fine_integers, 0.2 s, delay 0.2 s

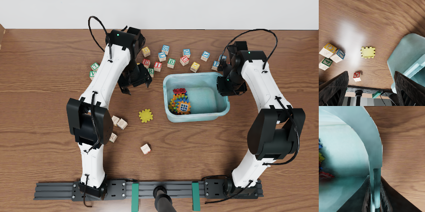R 364 -244 103, -1 1 -100, 6 -100 -1, 13. L 363 102 152, -16 -16 -97, 40 -91 9, 69. Camera 20 37 893, 35 -2 -94, -1 -100 2
36355,-24439,10314,-31286,-953,228,1290,36256,10239,15167,29395,6006,-2860,6908

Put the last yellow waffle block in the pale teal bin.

36325,-24433,10326,-31287,-946,252,572,34197,9824,8480,29543,6783,-5461,6982
